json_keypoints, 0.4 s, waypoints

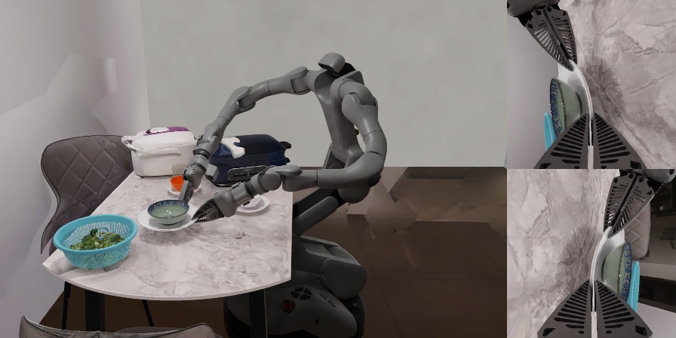R 679 55 61, 53 67 -52, 32 41 85, 5. L 650 185 58, 75 -39 -53, -47 24 -85, 5. Camera 964 1688 810, -32 -88 -34, -94 34 0
{"right": {"points": [615.2, -25.3, 123.4, 674.6, 49.9, 50.0, 682.6, 60.1, 71.2]}, "left": {"points": [559.3, 231.7, 122.0, 644.0, 188.0, 48.0, 655.5, 181.9, 68.9]}}

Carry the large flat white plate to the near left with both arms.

{"right": {"points": [523.7, 85.1, 117.2, 574.8, 166.9, 45.0, 580.3, 175.9, 61.9]}, "left": {"points": [439.0, 331.8, 116.3, 528.5, 296.8, 43.8, 538.5, 293.0, 60.8]}}
